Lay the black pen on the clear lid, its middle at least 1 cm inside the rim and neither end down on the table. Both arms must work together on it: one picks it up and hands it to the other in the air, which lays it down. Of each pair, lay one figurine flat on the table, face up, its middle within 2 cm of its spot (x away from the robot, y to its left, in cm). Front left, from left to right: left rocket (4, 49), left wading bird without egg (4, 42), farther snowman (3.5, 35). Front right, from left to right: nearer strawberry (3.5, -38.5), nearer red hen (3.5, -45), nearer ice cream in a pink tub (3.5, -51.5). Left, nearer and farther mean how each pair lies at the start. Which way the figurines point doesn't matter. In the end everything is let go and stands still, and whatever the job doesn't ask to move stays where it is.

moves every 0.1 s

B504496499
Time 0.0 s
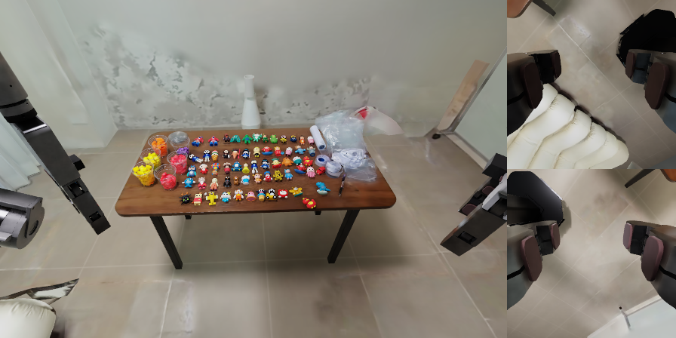C543 R605612321499600503574499567101e654567311 L391634343505600491576491436102e362592316 E500543

R498502500 B507493500
R498502500 B511490501
B514488501
B515487500
B515487500
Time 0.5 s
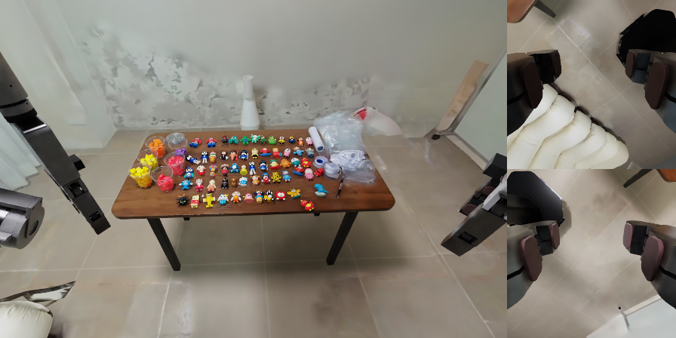C543 R608607319499600503575499566101e656562307 L394629343505600491575491435102e365587315 E500543

B515487500
B515487501
B515487501
B515487501
B515487501
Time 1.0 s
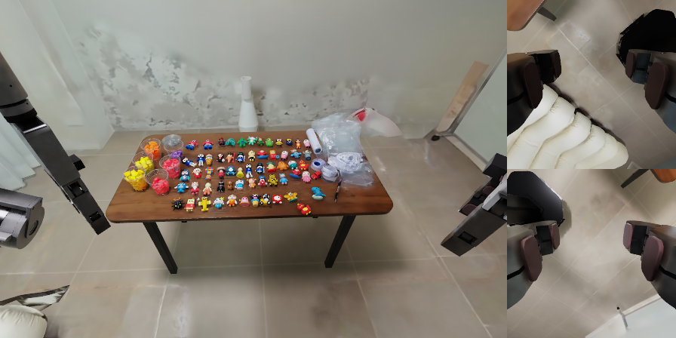C543 R607607320499600503575499566101e655562308 L394629346505600491575491434102e364586319 E500543

B514487501
B514487501
B514487501
B515486501
B515486501
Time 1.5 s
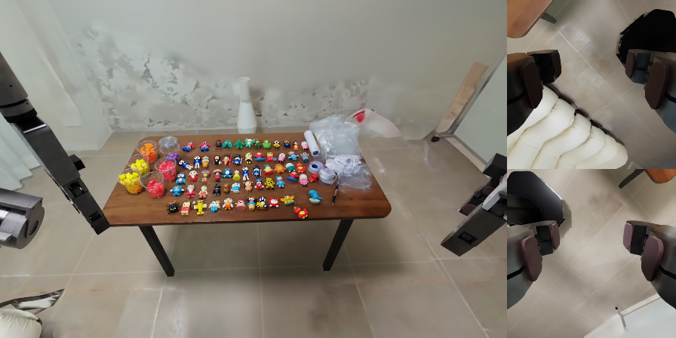C544 R608608319499600503575499566101e656562307 L394630344505600491575491435102e365587316 E500543

B515486501
B515487501
B515487501
B515487501
B515487501
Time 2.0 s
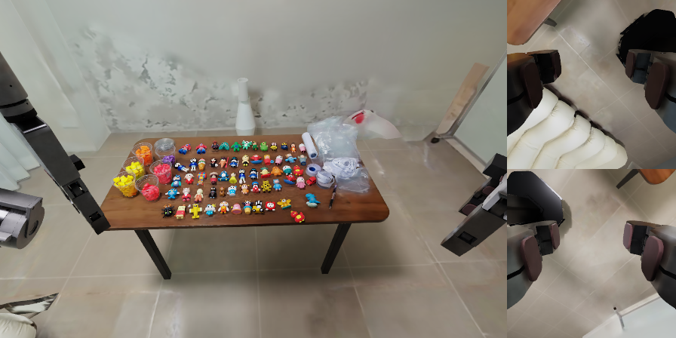C543 R607608322499600503575499567101e656562311 L394630345505600491576491435102e364587317 E500543

B515487501
B515487501
B515487501
B515487501
B515487501
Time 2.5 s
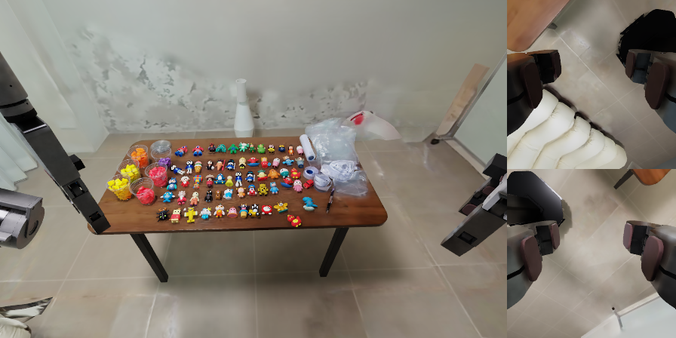C543 R604613323499600503574499567101e652567312 L390635345505600491576491436102e361592317 E500543

B515487501
B515487501
B515487501
B514487501
B514486501
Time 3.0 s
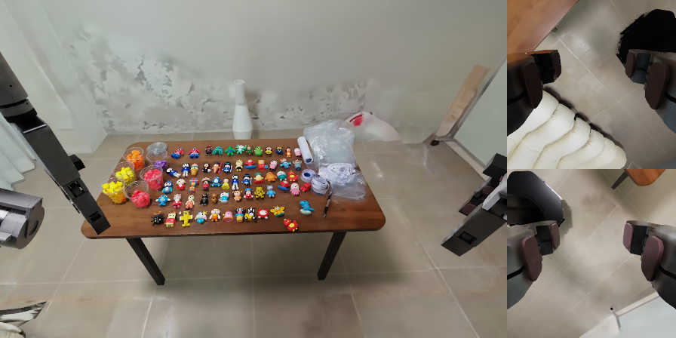C542 R609606319499600503575499567101e658561308 L396628343505600491576491435102e366586315 E500543

B514486501
B515487501
B515487501
B515487501
B515487501
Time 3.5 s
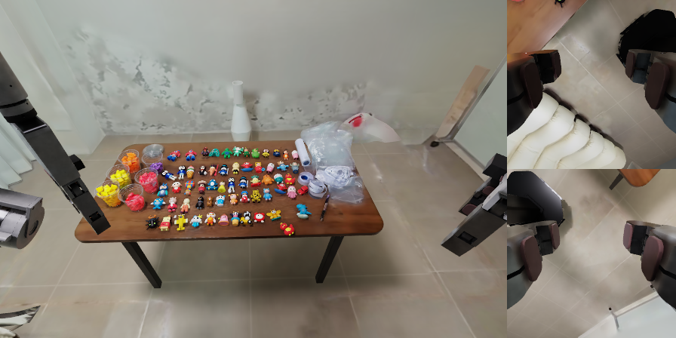C543 R607607320499600503575499567101e655562309 L393629343505600491576491435102e364587316 E500543

B515487502
B515487501
B515487501
B515487501
B515487501
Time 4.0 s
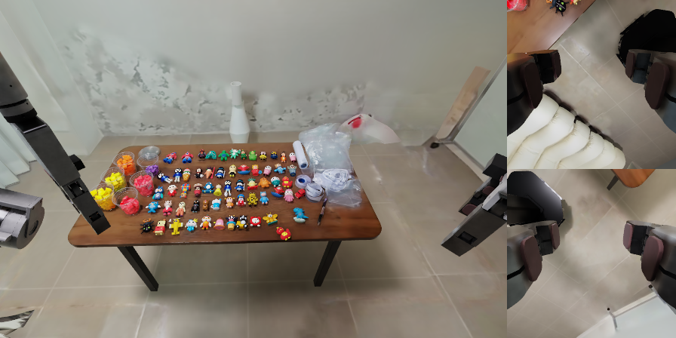C543 R607611316499600503574499567101e656566305 L394633339505600491576491436102e364590311 E500543

B515486501
B515486501
B515486501
B515487501
B514487501
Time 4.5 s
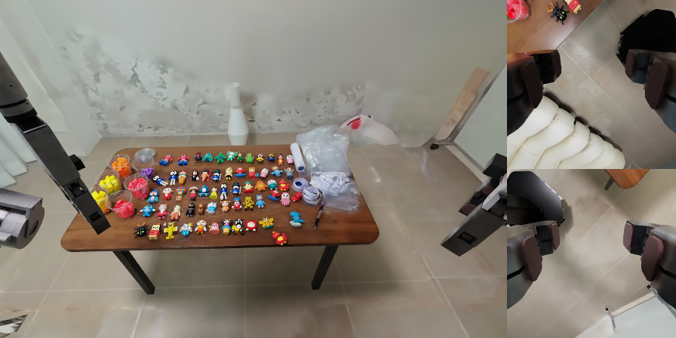C544 R605606317499600503576499565101e653561306 L392628344505600491575491434102e362586317 E500543

B514487501
B514487501
B515487501
B515487501
B515487501
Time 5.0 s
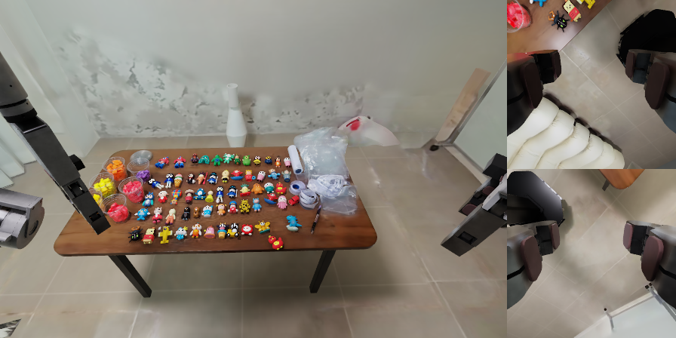C543 R606606318499600503575499566101e655561307 L393628342505600491576491435102e363585315 E500543

B515487501
B515487501
B515487501
B515487501
B515487501
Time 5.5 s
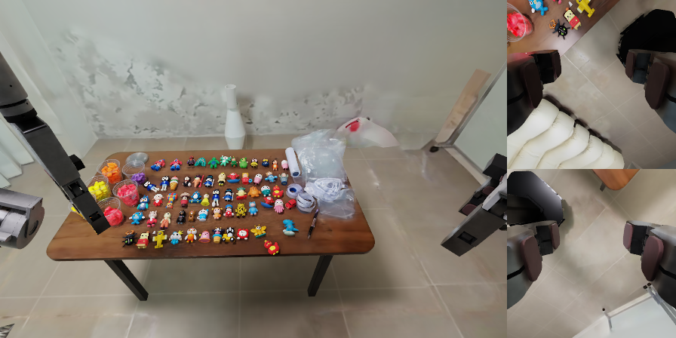C543 R608608321499600503575499566101e656563310 L394630346505600491575491435102e365588318 E500543

B515487501
B515487501
B515487501
B515486501
B514486501
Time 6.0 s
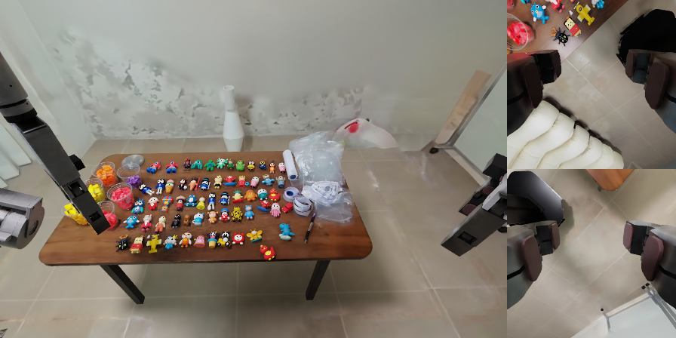C543 R609609321499600503575499567101e657564310 L396631345505600491576491435102e366589317 E500543

B515486501
B515487501
B515487501
B515487501
B515487501
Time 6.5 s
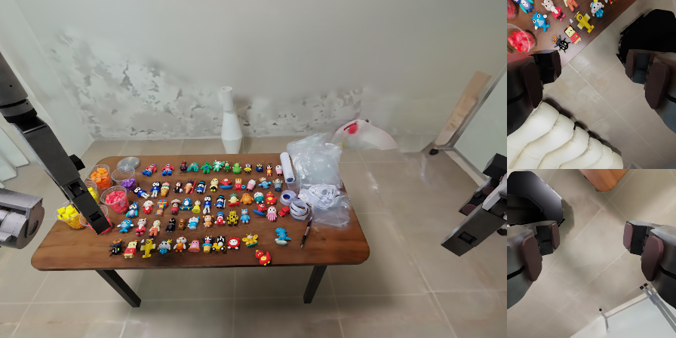C543 R610602323499600503575499567101e658556312 L397624347505600491576491435102e367581319 E500543

B515487501
B515487501
B514487501
B514487501
B514487501
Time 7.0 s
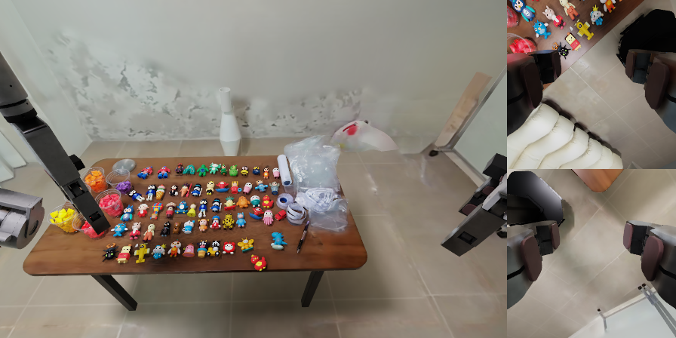C543 R608604319499600503575499566101e656558308 L395626344505600491575491435102e365583317 E500543

B515487501
B515487501
B515487501
B515486501
B515486501
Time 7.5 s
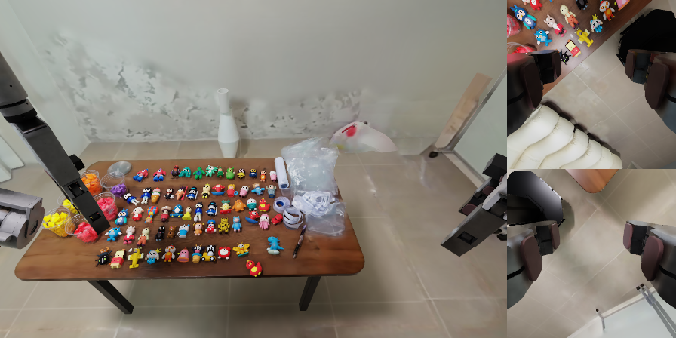C543 R609612318499600503575499567101e658566307 L396634341505600491576491435102e366591313 E500543

B515486501
B515487501
B515487501
B515487502
B515487501
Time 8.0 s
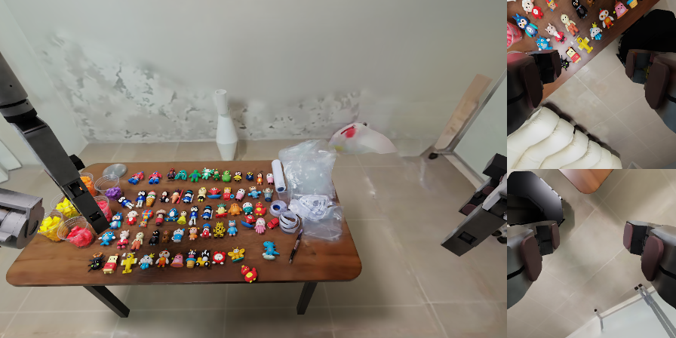C543 R606608322499600503574499567101e655562311 L393629344505600491576491436102e363587316 E500543

B515487501
B515487501
B515487501
B514487501
B514487501
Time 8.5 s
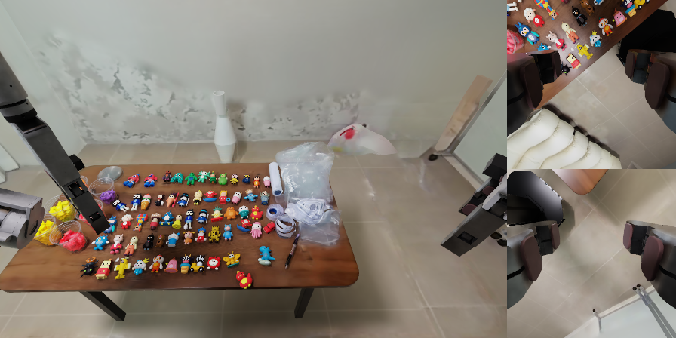C543 R609609320499600503574499567101e658563310 L396631341505600491576491436102e366588313 E500543

B514487501
B515487501
B511490501
B508493501
B504496501
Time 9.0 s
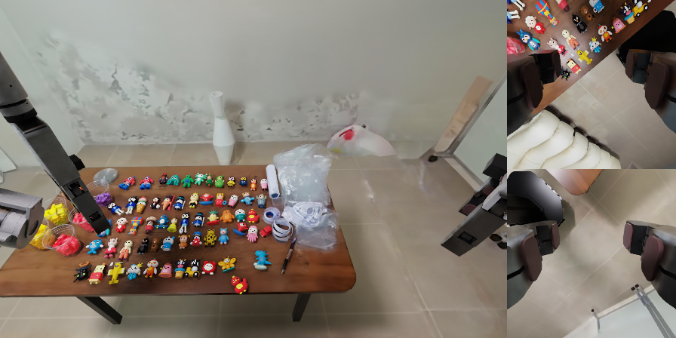C543 R604608321499600503575499566101e652563310 L391630346505600491575491435102e361588319 E500543

hold
hold
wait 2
L514506501499500496500e504506499
L549520502495498485500e514522497
L591533503490495472500e527541492
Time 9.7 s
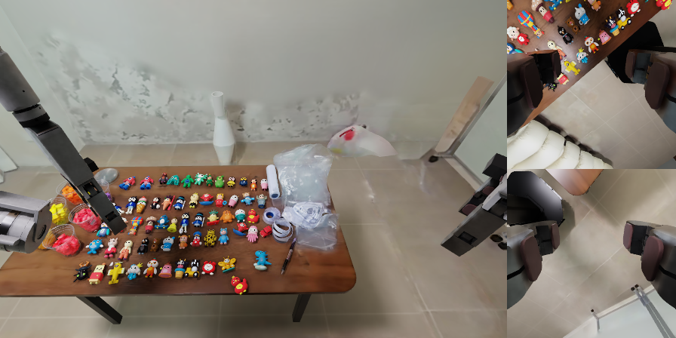C544 R605611321499600503575499566101e653565309 L407638346521597487574476438102e367597316 E500543

L621537505486491462500e538556484
L633533508482485457500e546564475
L630529513479480457500e551564465
L610527518478478462500e550557460
L585529518479478468500e547547458
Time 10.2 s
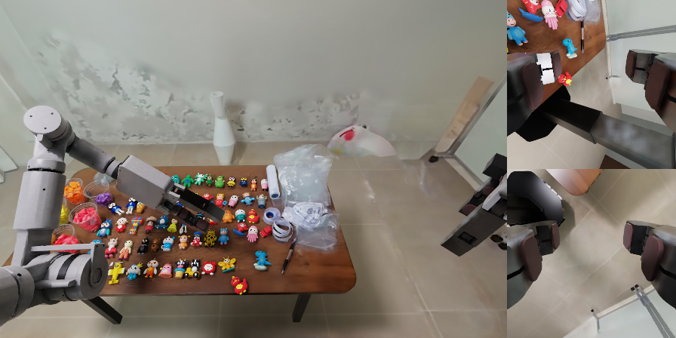C544 R605611321499600503575499566101e653565309 L470654355585549482545414478102e389626301 E500543

L558527513483482477500e537533464
L532521506488489487500e522518477
L512508502495496495500e508505493
L502501500
hold
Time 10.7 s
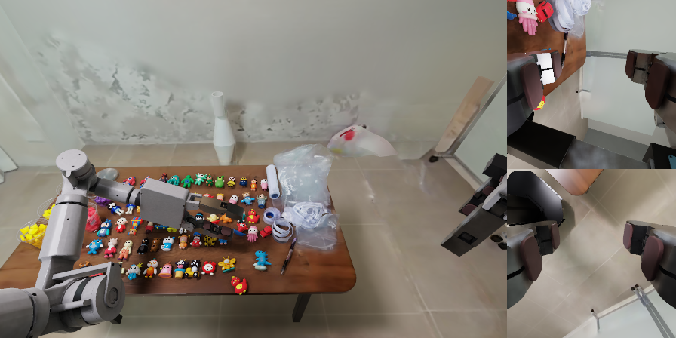C544 R605611321499600503575499566101e653566310 L482661358594532489532405497102e399635292 E500543

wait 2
R496502502500502500500e498502502
R483510509498507502500e491507506
R467520516497512503500e482516510
R453531521495518503500e473523514
R442542525494522503500e466530515
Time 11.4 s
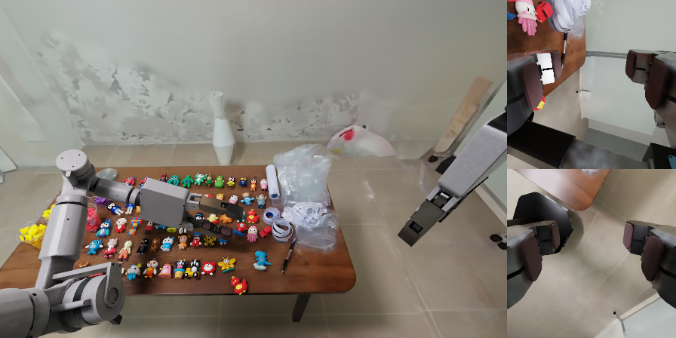C544 R589621329495600499589505546101e644573314 L482661358594532489532405497102e399635292 E500543

R434553525494525503500e459536514
R430562525494528501500e454540511
R429568521494528499500e449541508
R431573515496527497500e447541503
R433574510498526496500e446540498
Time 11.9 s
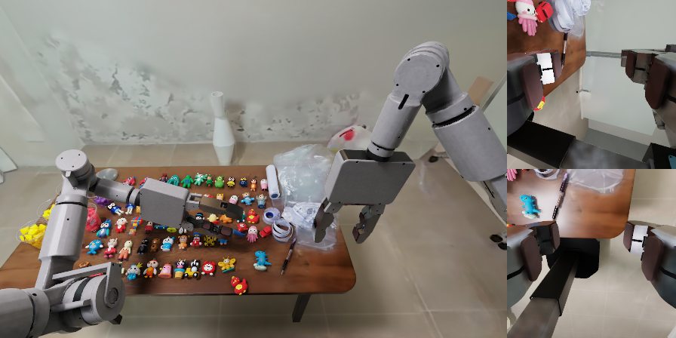C544 R552656343494600495600506493101e619593318 L482661358594532489532405497102e399635292 E500543

R438572504499524496500e447538493
R445565500500521496500e452533489
R452557497502518496500e456528488
R461545495503513497500e464522488
R471532495502509498500e474515490
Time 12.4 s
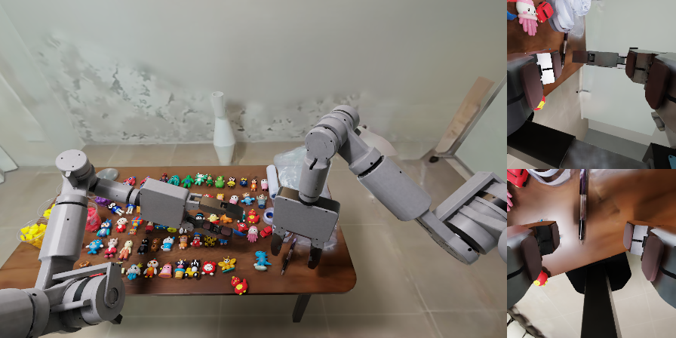C544 R528686344499600500591500458101e597609314 L482661358594532489532405497102e399635292 E500543

R483518496501505499500e484507494
R494506498e494502498
hold
hold
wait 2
R500501500500500500460
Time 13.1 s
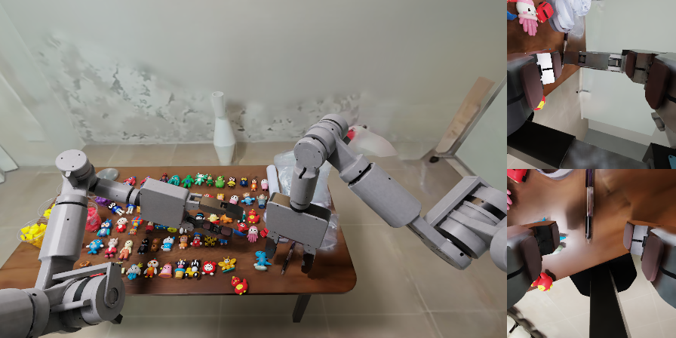C544 R525690344500600500590500456082e594610312 L482661358594532489532405497102e399635292 E500543

R500502500500501500460
R500502500500500500480
R499502500499500500486
R500502500499500500512
R500502501
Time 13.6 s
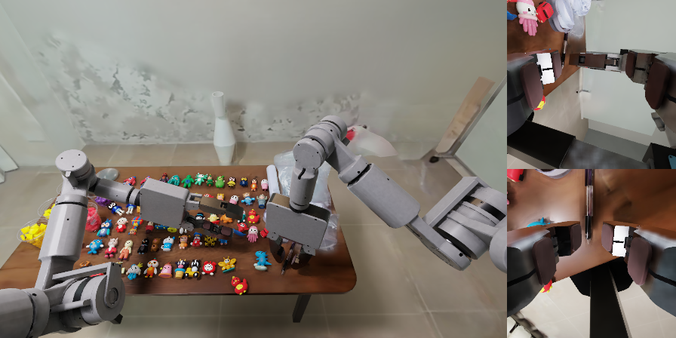C544 R525691344500600500590500456039e594611312 L482661358594532489532405497102e399635292 E500543

R500503501
R499502500500501500505
R499502500
R500503500
R500502500
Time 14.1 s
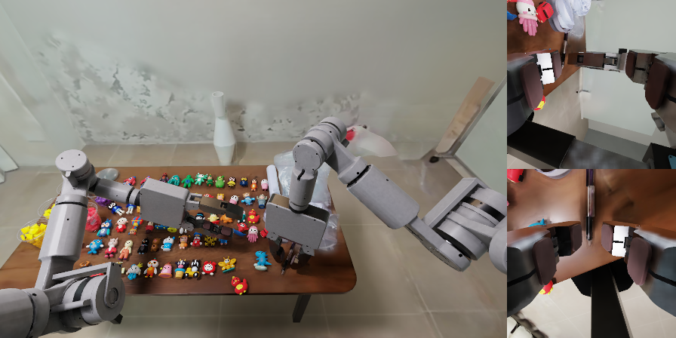C544 R524692344500600500589500455039e594611312 L482661358594532489532405497102e399635292 E500543

R500501500
R500502501
R500502501
R500502500
R500502500
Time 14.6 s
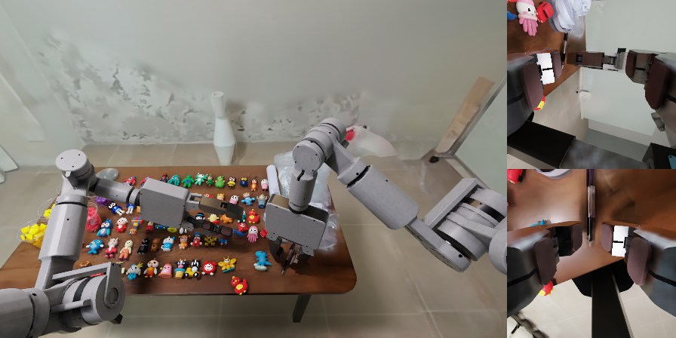C544 R524693344500600500589500455040e594611312 L482661358594532489532405497102e399635292 E500543

R500502500499500500505
R500503501
R499502501
R499502500
R499502500500500500505
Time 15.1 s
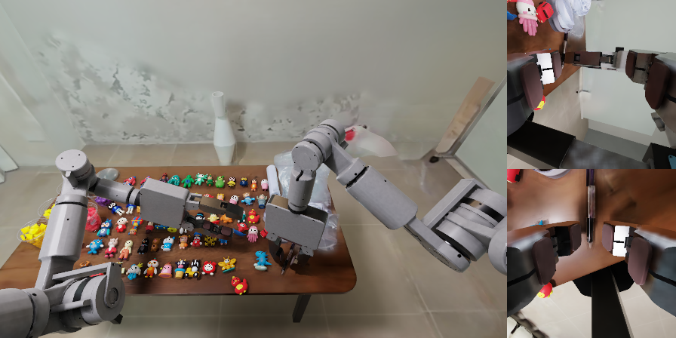C544 R524694344500600499589500454042e593612312 L482661358594532489532405497102e399635292 E500543

R500503500
R500503500
hold
R500501500500500500494
R500502501500500500495
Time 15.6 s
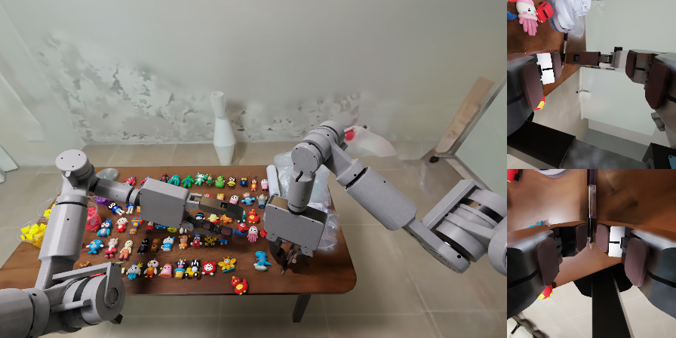C544 R524695345500600499589500454029e593612311 L482661358594532489532405497102e399635292 E500543

R500502500500500500507
R500503500
R500503500
R500502500
R500502500500500500506
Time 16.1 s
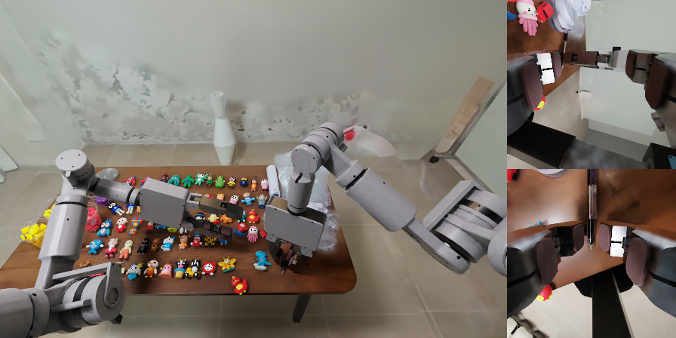C544 R524696345500600499589500454033e593612311 L482661358594532489532405497102e399635292 E500543

R500503500
R500503500
R500502500
R500502500499500500506
R500502500500500500506
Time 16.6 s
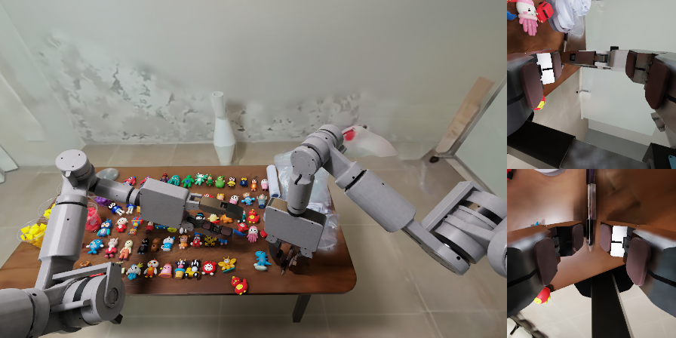C544 R524698345500600498589499454033e593613311 L482661358594532489532405497102e399635292 E500543

R500503500
R500503500
R500502500499500500505
R500501500499500500506
hold
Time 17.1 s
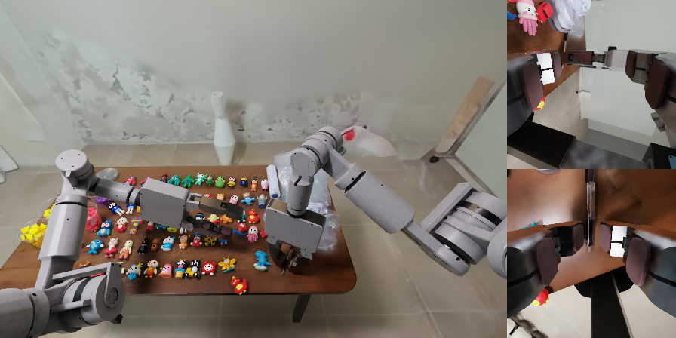C544 R524699344500600498589499454031e593613311 L482661358594532489532405497102e399635292 E500543

R500501500
hold
R500501500500500500507
R500502500
hold
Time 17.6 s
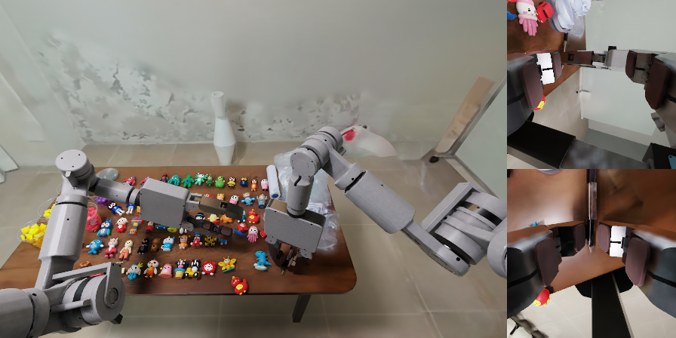C544 R524699345500600498589499455028e593613310 L482661358594532489532405497102e399635292 E500543

R500502500
R500502500500500500506
hold
R500501499
R500502500
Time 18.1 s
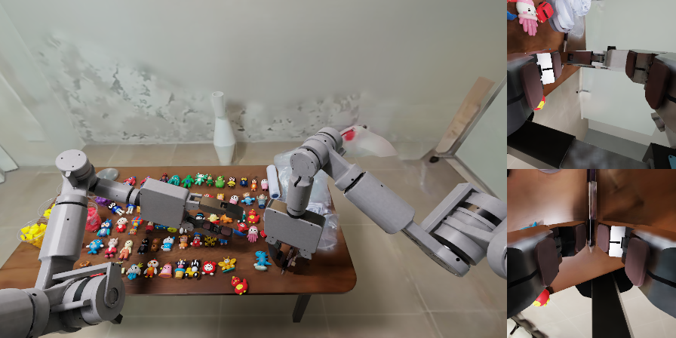C544 R524700345500600498589499454027e593613310 L482661358594532489532405497102e399635292 E500543

hold
R500501500500500500506
R500501500
R500502499
hold
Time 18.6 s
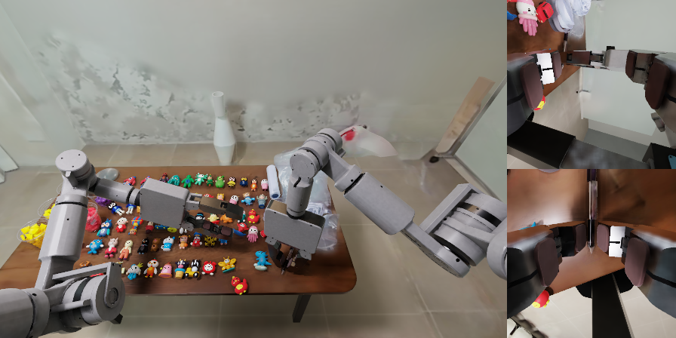C544 R524700344500600498589499454030e593614310 L482661358594532489532405497102e399635292 E500543

R500501500500500500506
R500501500
R500502500
hold
R500501500500500500507
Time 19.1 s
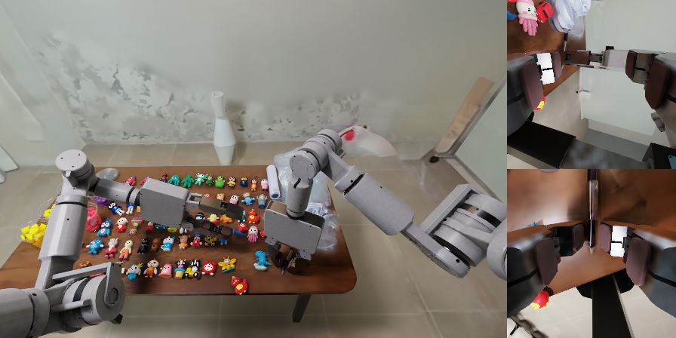C544 R523701345500600498589499454034e593614310 L482661358594532489532405497102e399635292 E500543

R500501500
hold
R500501500
R500502500500500500506
hold
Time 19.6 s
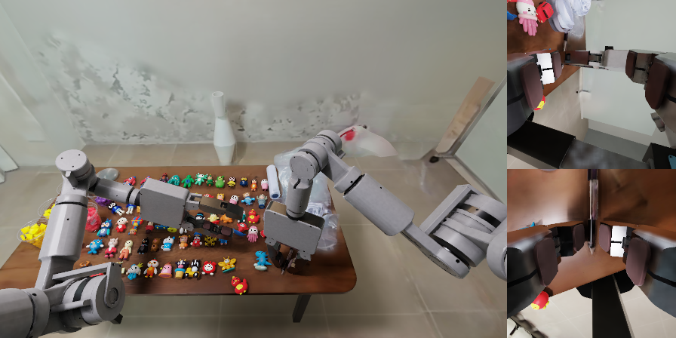C544 R523701344500600498589500454031e593614310 L482661358594532489532405497102e399635292 E500543

R500501500
R500502500500500500505
R500502499
hold
R500500500
hold
R500499500
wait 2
R500500500500500500492
R500500500500500500492
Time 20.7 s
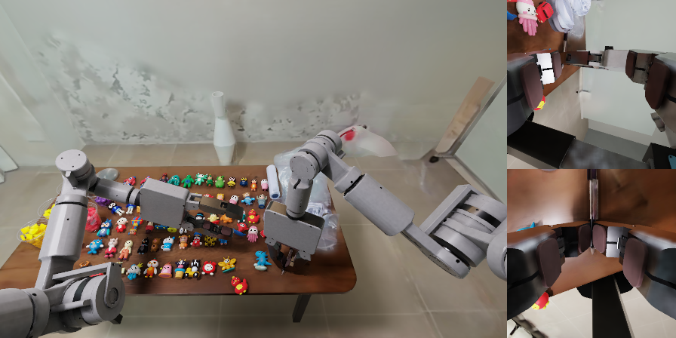C544 R523701345499600498589500455021e594614310 L482661358594532489532405497102e399635292 E500543

R500499500500500500505
hold
R500500500
hold
R500500500
